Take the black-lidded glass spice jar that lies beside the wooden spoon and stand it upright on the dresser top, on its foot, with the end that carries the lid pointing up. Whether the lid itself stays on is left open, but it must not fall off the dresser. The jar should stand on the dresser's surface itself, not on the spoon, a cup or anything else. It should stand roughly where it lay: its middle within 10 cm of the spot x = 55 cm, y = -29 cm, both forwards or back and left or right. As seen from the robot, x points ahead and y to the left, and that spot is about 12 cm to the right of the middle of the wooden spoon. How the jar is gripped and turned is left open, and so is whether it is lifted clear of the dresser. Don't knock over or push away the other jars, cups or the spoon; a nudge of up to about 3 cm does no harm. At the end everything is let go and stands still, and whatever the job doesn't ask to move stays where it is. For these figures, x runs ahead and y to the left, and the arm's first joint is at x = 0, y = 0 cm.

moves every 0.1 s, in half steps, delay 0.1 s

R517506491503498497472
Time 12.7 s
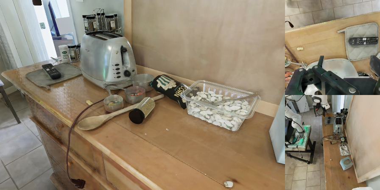C529 R419510404484598510439482578088e346444309

R535514481505496494472
R558524467508494488474
R576534454512492484483
R574534451512492484492
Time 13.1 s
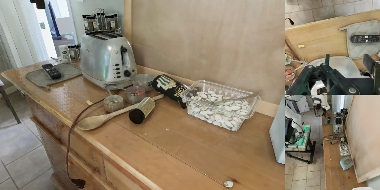C529 R425513401487598513438482576060e346444309

R572534447512490481500
R571534446512490481500
R573534443514488480500
R551524455509490484500
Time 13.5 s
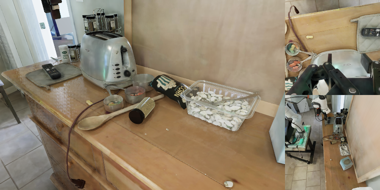C529 R435518396492598518435481573060e347444308

R554526455511490483500
R557528455511490480500
R568534449512490478500
R550528456511492483500
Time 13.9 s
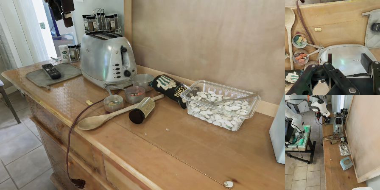C529 R444522391499597524431482570060e347444306

R552530456511490483500
R555532459512490481500
R565538454514488480500
R549530466512490484500
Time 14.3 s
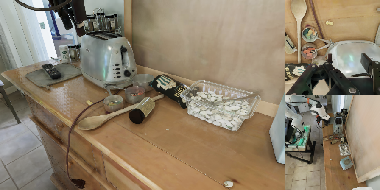C529 R453527385506596528427484567060e348444305

R551534466514490485500
R559538470515490484500
R568546465518490481500
R554538474514492485500
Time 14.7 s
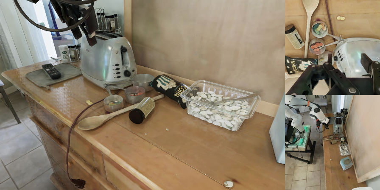C529 R462532379512593535424486563060e349444305

R554542474512490484500
R559542478514488483500
R567548475516488480500
R553540479512490484500
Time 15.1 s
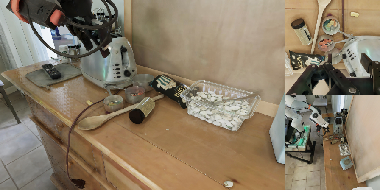C529 R470539375517589542420487559060e354444306

R555544477511490483500
R559546478512490481500
R567554475515488478500
R555544477509490481500
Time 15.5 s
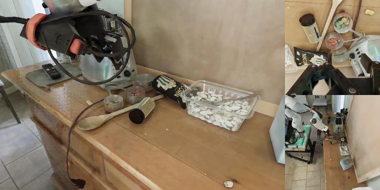C529 R477546371521585549417489555060e360444308

R562546476508490480500
R565542481509490479500
R567542481509490479500
R565542481508492480500
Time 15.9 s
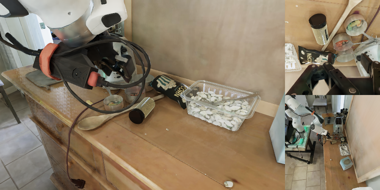C529 R484553367526579556414492551060e367444312

R549528489505492486500
R544522494505492489500
R538514497505492489500
R535512498507492490500
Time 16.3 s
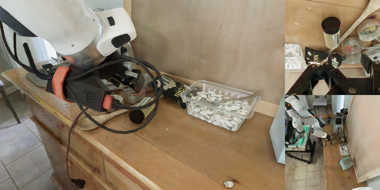C529 R489559364530576558413496549060e373445319

R532510498505492491500
R530510498505494491500
R528508496505494491500
R527508495505494491500
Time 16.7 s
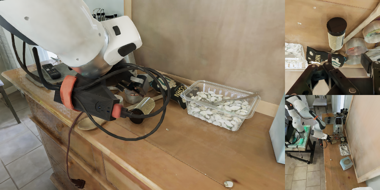C529 R492562364531573561412498548060e377447324

R527508492505494491500
R525502494504494493500
R521498495503496494500
R517494500503496494500
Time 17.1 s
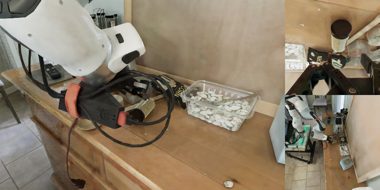C529 R494564363531572562411499547060e379448326

R513492501504496496500
R513490501504496496500
R511490500504498496500
R511490500504498496500
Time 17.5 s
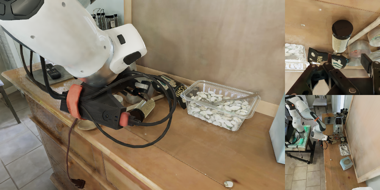C529 R494564363531572562411499546060e380448327

R511490500504498496500
R511490500504498496500
R511492500503496494500
R511492500503496494500
R511492500
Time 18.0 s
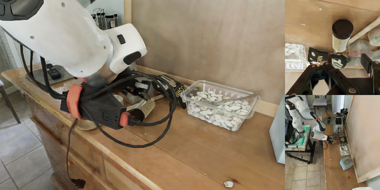C529 R494564363531572562411499546060e380448327

R511492500
R511492500
R511492500
R510492498
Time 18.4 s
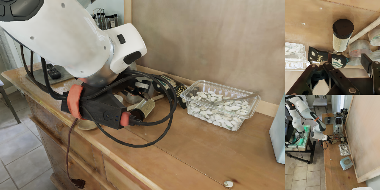C529 R494564363532572562411500546060e380448327

R507494498
R504498498
hold
hold
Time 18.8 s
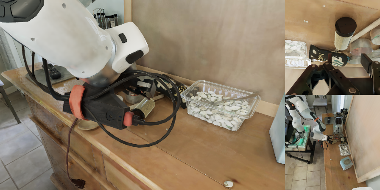C529 R495563363532571563411500545060e380448327

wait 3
R507518513
R515536528
R518556531499502501500
R516566529
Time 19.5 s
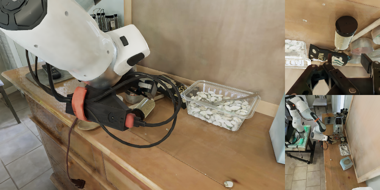C529 R497565365533569564411500545060e382449330

R513566524
R513558518
R510540512
R509530508
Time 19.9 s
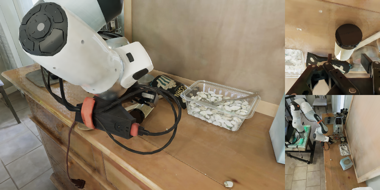C529 R498574369532571563411500546060e387453337

R506522505
R504520507
R503520506
R502522507
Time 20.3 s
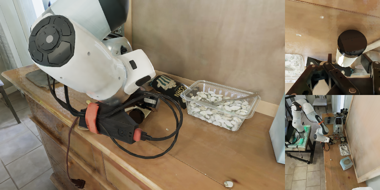C529 R499577369532571563411500546060e389455339

R502522507
R500518506
R500512506
R499506504
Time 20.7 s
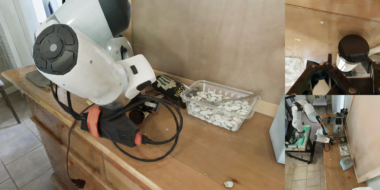C529 R499580369532571563411500546060e391456341

R499504504
hold
hold
hold
R497502503
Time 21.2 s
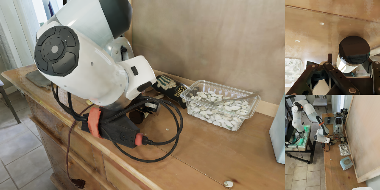C529 R499580370532571563411500546060e391456341

hold
hold
hold
hold
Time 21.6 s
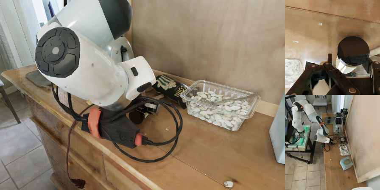C529 R499581370532571563411500546060e392456341

hold
R501498499500500500460
R501498499500500500460
R500498500500500500460
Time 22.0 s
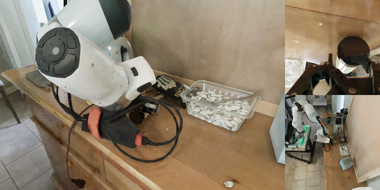C529 R499580370532571563411500546053e392456341

R500498500500500500460
R497500500500500500460
R499500499500500500460
R499500499500500500460
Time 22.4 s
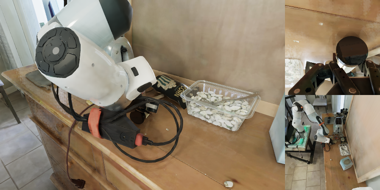C529 R499580370532571563411500546042e392456341

R499500499
R499492499493498502490
R499484499486498503490
R500472494473494508490
R496460493462494511490
R497450489455494513490
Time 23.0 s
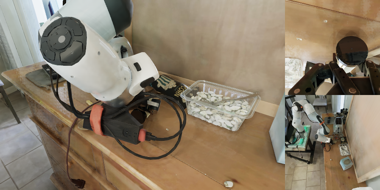C529 R500579369528577557409502542042e390456341

R497444486452494513490
R499446477451496514490
R501452470451496514490
R502460463449496513490
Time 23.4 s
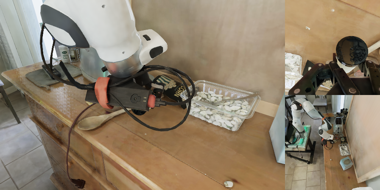C529 R500574367521590539407506535042e386454341

R502466460449496513490
R500472459450496516490
R503478456448496517490
R507486452445496517490
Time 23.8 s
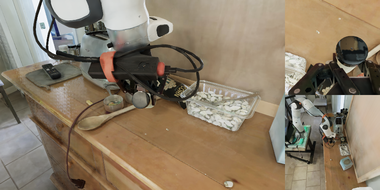C529 R500569361513598515404509527042e385454344

R511490450441496516490
R513494449440496514490
R515496449438496513490
R516496451437496512490
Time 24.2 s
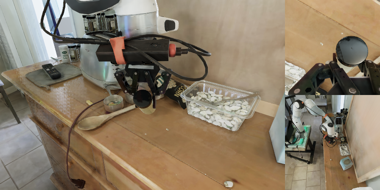C529 R500569355506600494402507520042e386457350

R517494450437496512490
R517494453437496512490
R516492454437496509490
R516492460437496509490
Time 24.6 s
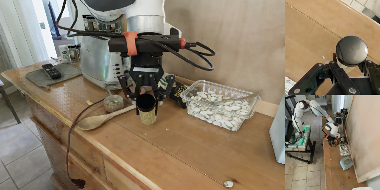C529 R501571349499594466401503512042e389466361

R515492464435494508490
R513490471439496506490
R514488480442496506490
R512484487452498501490
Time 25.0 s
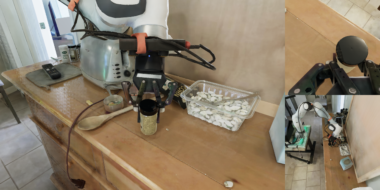C529 R501574345496584446400499506042e392474368

R513480493459498500490
R510484495470502497490
R508484497480504495490
R506486500487506493490
